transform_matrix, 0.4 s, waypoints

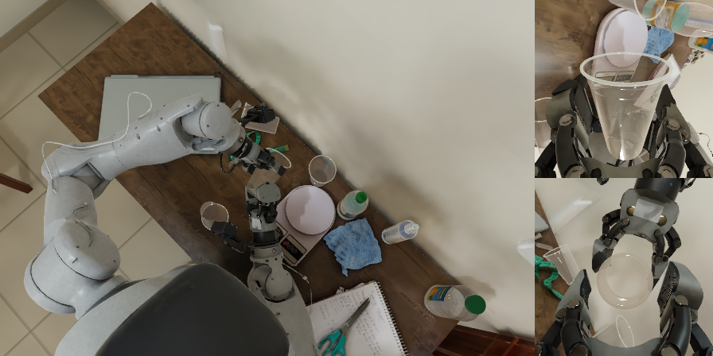R 361 176 214, 59 77 27, 26 -49 83, 80. L 415 186 203, 24 -55 -80, 28 -75 60, 70. Camera 212 -5 1251, 17 17 -97, 70 -71 0
right matrix: -0.767 0.261 0.586 0.361 0.418 -0.489 0.765 0.176 0.487 0.832 0.266 0.214; gripper: 0.080
left matrix: 0.930 0.282 0.238 0.415 0.368 -0.749 -0.551 0.186 0.023 0.599 -0.800 0.203; gripper: 0.070

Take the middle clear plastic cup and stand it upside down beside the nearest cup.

right matrix: -0.768 0.260 0.586 0.362 0.422 -0.483 0.767 0.178 0.483 0.836 0.261 0.214; gripper: 0.062
left matrix: 0.930 0.281 0.237 0.415 0.367 -0.749 -0.552 0.185 0.022 0.600 -0.799 0.203; gripper: 0.050
